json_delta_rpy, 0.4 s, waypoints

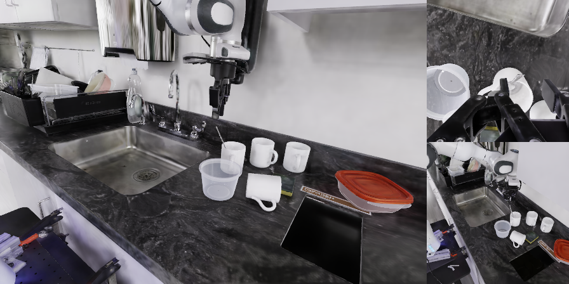R 600 -124 330, -1 3 -100, 97 23 0, 45. Camera 13 -471 497, 80 48 -36, 54 -84 7

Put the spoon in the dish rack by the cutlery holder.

{"arm": {"position": {"x": 3.1, "y": -4.6, "z": -60.2}, "rotation": {"roll": -1.6, "pitch": -0.5, "yaw": -2.6}, "grip": 0.51}}
